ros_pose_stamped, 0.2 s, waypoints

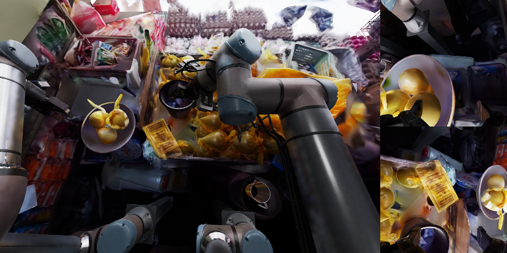R 501 33 348, 7 52 -85, -6 85 52, 87. L 447 550 288, -25 -33 -91, 1 94 -34, 87. Camera 212 -31 817, 37 5 -93, 5 -100 -4
right_pose: {position: {x: 0.5012, y: 0.0326, z: 0.3480}, orientation: {x: -0.022, y: 0.962, z: 0.269, w: 0.041}}
right_gripper: {position: 0.0875}
left_pose: {position: {x: 0.4469, y: 0.5500, z: 0.2878}, orientation: {x: -0.029, y: -0.977, z: 0.172, w: 0.121}}
left_gripper: {position: 0.0873}

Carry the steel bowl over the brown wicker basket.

right_pose: {position: {x: 0.4785, y: 0.1445, z: 0.3107}, orientation: {x: -0.025, y: 0.957, z: 0.286, w: -0.045}}
left_pose: {position: {x: 0.4469, y: 0.5500, z: 0.2878}, orientation: {x: -0.029, y: -0.977, z: 0.173, w: 0.121}}
